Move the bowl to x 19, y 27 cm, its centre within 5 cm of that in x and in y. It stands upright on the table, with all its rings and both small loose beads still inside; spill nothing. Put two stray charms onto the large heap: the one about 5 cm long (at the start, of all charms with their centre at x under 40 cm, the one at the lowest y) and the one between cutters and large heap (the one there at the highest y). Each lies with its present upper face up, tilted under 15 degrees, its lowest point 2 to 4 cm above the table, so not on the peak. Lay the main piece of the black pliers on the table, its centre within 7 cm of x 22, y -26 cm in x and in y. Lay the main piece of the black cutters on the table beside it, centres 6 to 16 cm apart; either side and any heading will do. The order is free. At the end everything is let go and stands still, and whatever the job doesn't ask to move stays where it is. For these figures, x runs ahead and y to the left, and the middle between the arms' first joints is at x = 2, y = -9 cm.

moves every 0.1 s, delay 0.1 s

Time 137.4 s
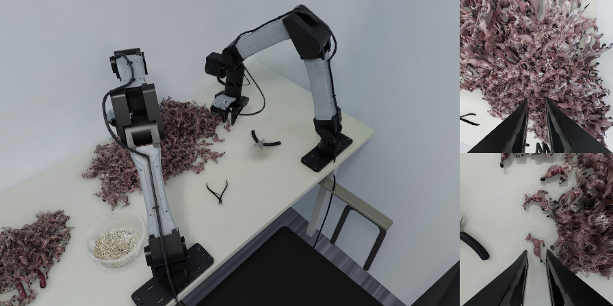C546 R500690473486595473410499543029 L436680445499600496464503593028

L501491500
L500491501
L500491501
L500491501
L500491501
L500491501
L500491501
L500492501
L500492501
L500492501
R503503501 L500492501
R504505502 L500492501
R505506503 L500492501
R503506503 L500493501
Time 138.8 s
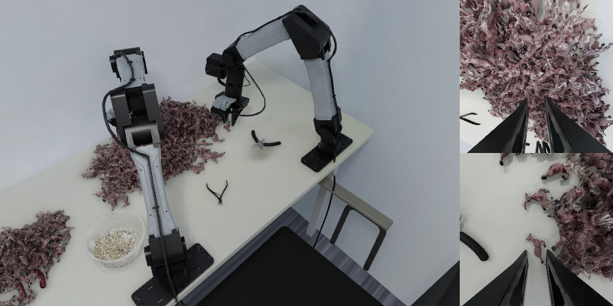C546 R500691473486595473410499543029 L436679445499600496465503593028

R501507503 L500493500
R500506502 L500493500
R500506502 L500493500
R500506502 L500493500
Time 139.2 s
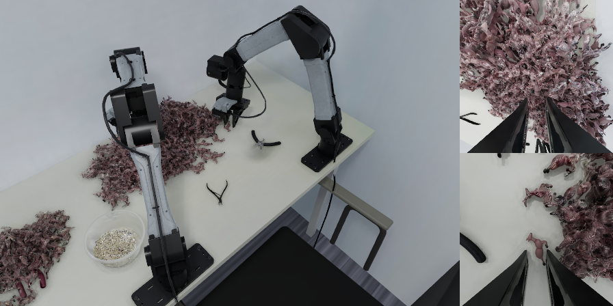C546 R501693474486595473410499543029 L436679445499600496465503593028

R500505502 L500493500
R500503501 L500493500
R500502501 L500494500
R500502501 L500495500
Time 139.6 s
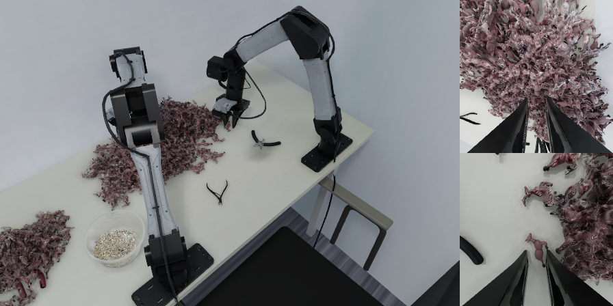C546 R501693474486595473410499543029 L436679445499600497465503594028

R500502501 L501495500
R500502501 L500495500
R500502501 L500495500
R500502501 L500495500
R500502501 L500495500
R500502501 L500495500
R500502502 L500495500
R500502501 L501495500
R500502501 L501495500
R500502502 L501498500
R500502502
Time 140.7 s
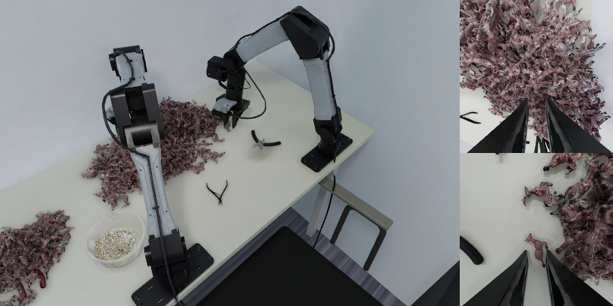C546 R501693474486595473410499543029 L436678445499600498465501594028

R500502501
R500502501
R500502501500501500495 L507502495499504500500
R500502501500501500495 L513502489499508500500
R501502501500501499492 L523503482500515500500
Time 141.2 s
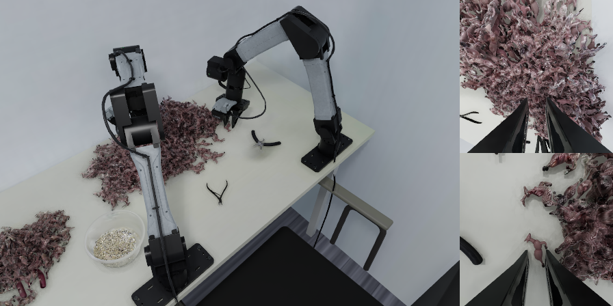C546 R501693474485595473410498543026 L437678443499600497466503594028

R501502501500501499492 L529502481503520501500
R501502501500501499492 L536502483505524501500
R501502501500500499492 L538503487506526501500
R501502501500500499493 L526505496506520501500
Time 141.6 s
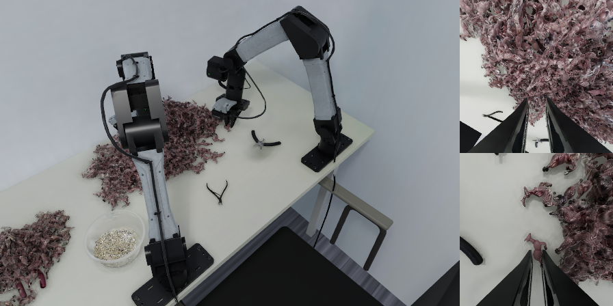C546 R501693474485595473410498543015 L446677432500600493483507598028

R501502502500501499495 L525507495505520501500
R501502502500501499495 L527509492504522501500
R501502502500500499495 L524508492503518501500
R501502502500500499495 L527506491504520501500
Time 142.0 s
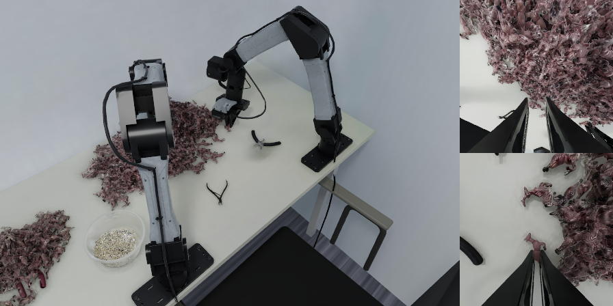C546 R501693474485595473410498543011 L454678426499600494503506600028

R501502502500500499506 L528506489505521500500
R501502502 L524507491504518500500
R501502502 L527506490504520500500
R501502502 L529507489504521500500
